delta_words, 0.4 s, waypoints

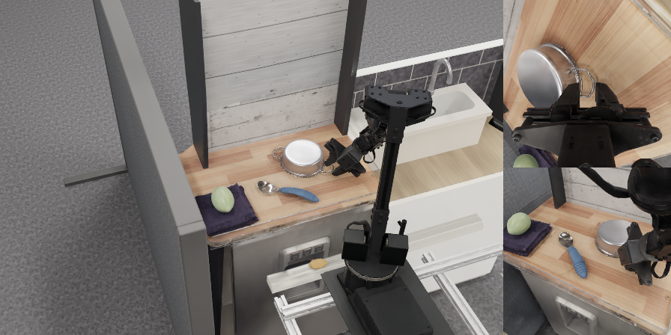R 177 952 962, -47 83 29, 72 55 -42, 22. Camera 978, 0 71 71, 100 0 0

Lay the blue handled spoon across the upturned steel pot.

R right 11 up 37 near 15 tipnear 2 ccw 4 tipright 6 open 1
